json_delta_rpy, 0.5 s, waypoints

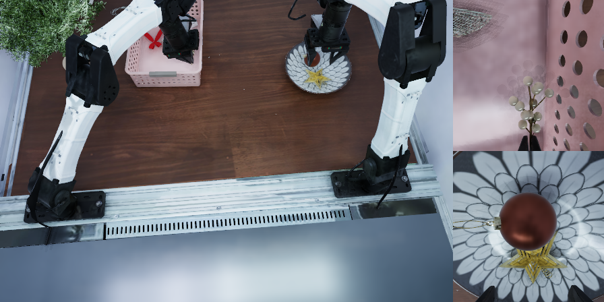R 350 -316 79, -13 3 -99, 2 -100 -3, 57. L 417 57 42, 2 -24 -97, -10 -97 24, 2. Camera -231 -8 843, 39 -2 -92, -8 -100 -1

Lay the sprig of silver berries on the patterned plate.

{"right": {"position": {"x": -0.2, "y": 0.3, "z": -0.5}, "rotation": {"roll": 0.1, "pitch": 0.0, "yaw": -0.6}, "grip": 0.60}, "left": {"position": {"x": 7.9, "y": -0.5, "z": 28.1}, "rotation": {"roll": -2.6, "pitch": -2.6, "yaw": 0.3}, "grip": 0.00}}
